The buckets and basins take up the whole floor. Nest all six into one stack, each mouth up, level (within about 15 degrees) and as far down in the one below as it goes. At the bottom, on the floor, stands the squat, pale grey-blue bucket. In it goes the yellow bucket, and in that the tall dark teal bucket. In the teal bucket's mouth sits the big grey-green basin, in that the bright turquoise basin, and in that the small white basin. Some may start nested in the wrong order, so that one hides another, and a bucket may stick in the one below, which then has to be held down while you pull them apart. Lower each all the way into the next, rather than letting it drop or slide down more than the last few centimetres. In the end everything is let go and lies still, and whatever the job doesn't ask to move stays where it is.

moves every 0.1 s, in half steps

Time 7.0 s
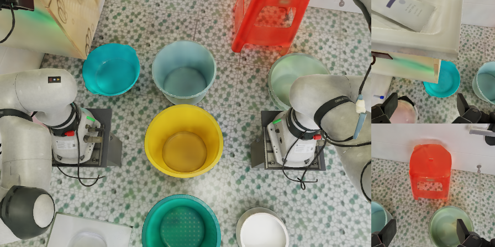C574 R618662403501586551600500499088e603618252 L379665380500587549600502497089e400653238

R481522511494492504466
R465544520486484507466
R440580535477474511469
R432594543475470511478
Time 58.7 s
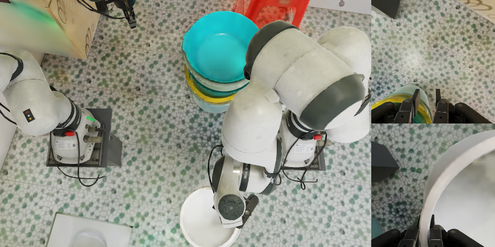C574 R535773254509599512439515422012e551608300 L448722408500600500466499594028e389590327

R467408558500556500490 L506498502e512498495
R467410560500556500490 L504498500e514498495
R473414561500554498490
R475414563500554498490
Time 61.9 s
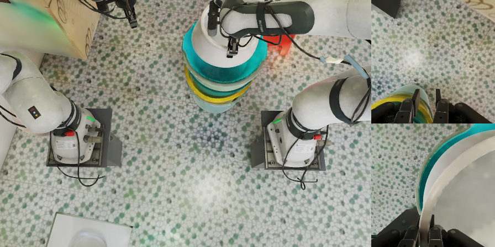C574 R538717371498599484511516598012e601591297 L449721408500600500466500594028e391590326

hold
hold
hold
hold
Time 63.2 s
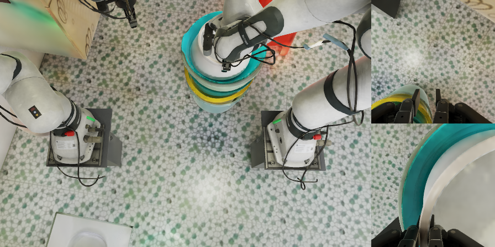C574 R537743370499599485511515598012e590590320 L449721408500600500466500594028e391590326

R496524504
R496520502
R496514502
R496506502
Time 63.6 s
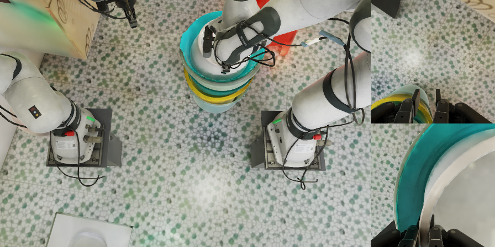C574 R537746370499599485511515598012e588591324 L449721408500600500466500594028e391590326

R496500502
R496500502
R496500502
hold
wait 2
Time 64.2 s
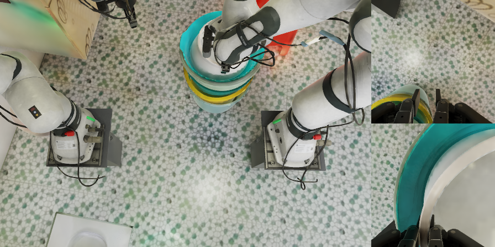C574 R537746370499599485511515598012e588591324 L449721408500600500466500594028e391590326

hold
hold
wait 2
R500502500500498500520
R500500500500500500520
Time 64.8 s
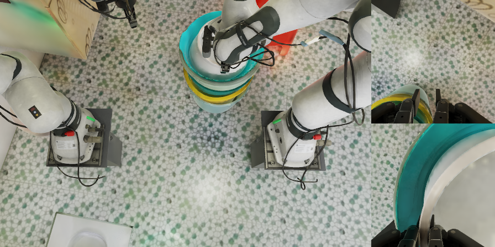C574 R536746370499599485510515598016e588591324 L449721408500600500466500594028e391590326

R500500500500500500520
R504500496498502500512
R504502496
hold
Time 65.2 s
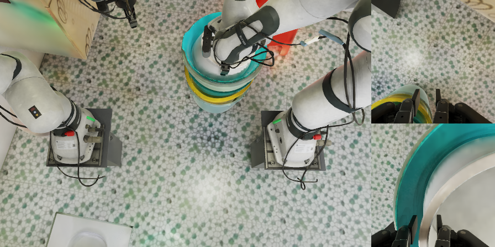C574 R536746370498599485511515598033e588591324 L449721408500600500466500594028e391590326

hold
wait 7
R500470504
R501442510
R501396516
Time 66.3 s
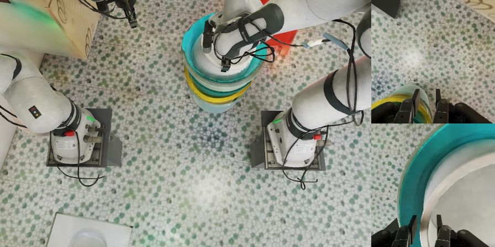C574 R536739372498599485511515598033e591590317 L449721408500600500466500594028e391590326

R503376516
R503374514
R505384512
R506426502498498500500
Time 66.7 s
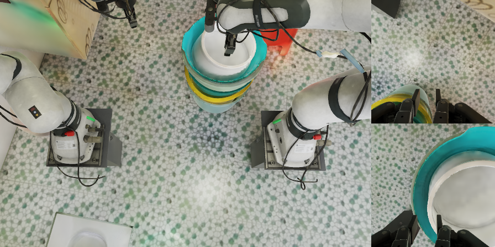C574 R536714374497599484511516598033e599590300 L449721408500600500466500594028e391590326

R506458494
R504490494
hold
hold
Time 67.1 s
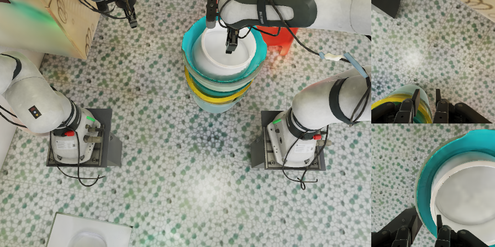C574 R537711374498599484510516598033e601591297 L449721408500600500466500594028e391590326

hold
hold
hold
hold
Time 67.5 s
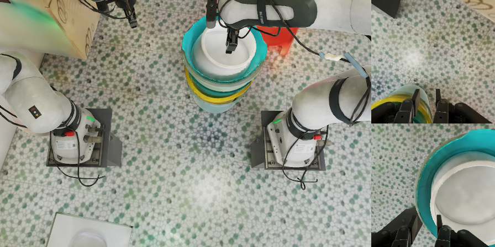C574 R537711374498599484510516598033e601591297 L449721408500600500466500594028e391590326

hold
hold
hold
hold
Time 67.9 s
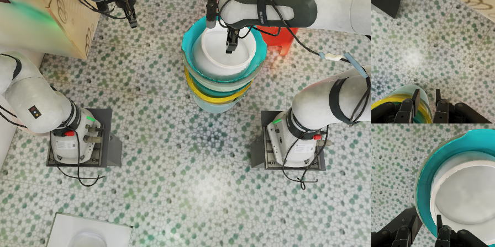C574 R537711374498599484510516598033e601591297 L449721408500600500466500594028e391590326

hold
hold
hold
hold
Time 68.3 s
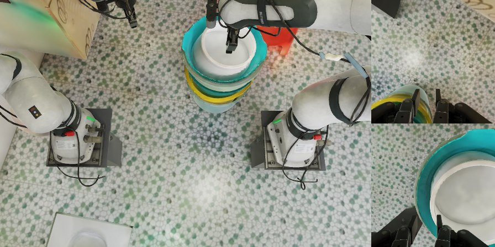C574 R537711374498599484510516598033e601591297 L449721408500600500466500594028e391590326

done
